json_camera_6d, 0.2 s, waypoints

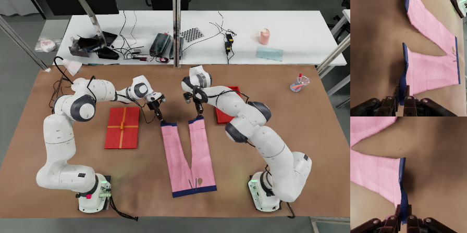R 174 -6 1336, 13 87 47, -16 -44 88, 12. L -85 37 1319, 44 84 32, 14 29 -95, 12. Camera 1271, 0 -45 -89
{"right": {"position": [0.174, -0.006, 1.336], "rotation": [-0.978, 0.192, -0.082, -0.162, -0.444, 0.881], "gripper": 0.012}, "left": {"position": [-0.085, 0.037, 1.319], "rotation": [0.885, -0.465, -0.014, 0.139, 0.292, -0.946], "gripper": 0.012}}

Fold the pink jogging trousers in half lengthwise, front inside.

{"right": {"position": [0.171, -0.006, 1.333], "rotation": [-0.978, 0.185, -0.091, -0.166, -0.445, 0.880], "gripper": 0.000}, "left": {"position": [-0.085, 0.037, 1.322], "rotation": [0.887, -0.461, -0.011, 0.142, 0.297, -0.944], "gripper": 0.000}}
